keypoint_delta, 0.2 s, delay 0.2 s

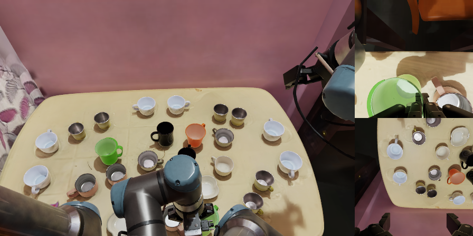R 315 443 473, -4 88 48, -100 0 -7, 88. L 45 788 256, 11 99 1, -99 11 -9, 5. Camera 880, 0 77 64, 100 0 0

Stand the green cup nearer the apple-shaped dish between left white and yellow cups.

L483412551506499500497500499
